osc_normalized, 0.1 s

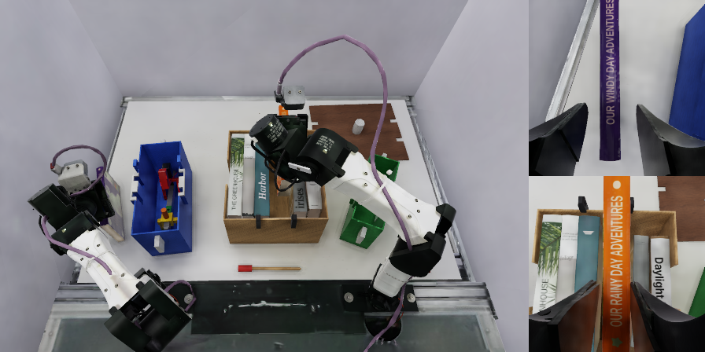R 296 -39 338, 87 0 -49, 0 -100 1, 28. L 220 458 163, 77 24 -58, 30 -95 0, 49. Camera -162 15 944, 51 -1 -86, -1 -100 0

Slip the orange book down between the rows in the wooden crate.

[0.006, 0.010, -0.087, 0.012, 0.017, 0.001, 1.00, 0.000, 0.000, 0.000, 0.000, 0.000, 0.000, -0.13]
